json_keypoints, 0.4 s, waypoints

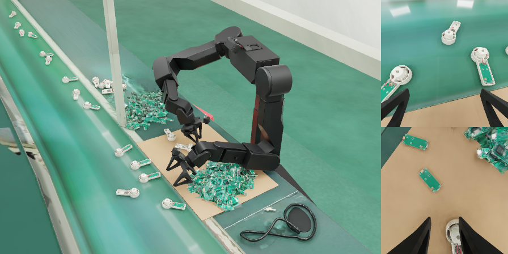R 251 3 57, -34 28 -90, 66 75 -2, 37. L 449 226 66, 80 -2 -60, -2 -100 1, 99. Camera 823 1487 1213, -28 -78 -56, -94 34 0
{"right": {"points": [291.5, -30.3, 165.5, 232.1, -18.3, 58.0, 270.2, 24.5, 57.0]}, "left": {"points": [352.4, 228.2, 138.2, 447.6, 166.5, 67.0, 449.4, 285.6, 65.8]}}

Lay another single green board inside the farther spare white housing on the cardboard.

{"right": {"points": [247.5, 8.0, 182.9, 213.9, -10.1, 65.7, 232.5, 42.9, 65.7]}}
